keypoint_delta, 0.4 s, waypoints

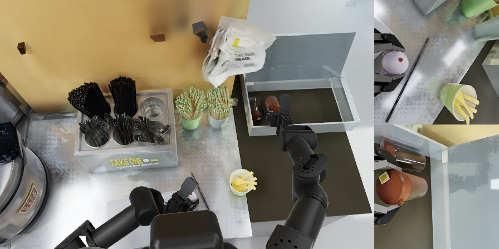R 378 1304 726, 1 65 76, 100 0 -1, 59. L -3 1313 334, 38 81 44, 76 -1 -65, 42. Camera 1388, -1 89 45, 100 1 0

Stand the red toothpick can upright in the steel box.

R503512500489499502513498501 L500501499514502487482502514
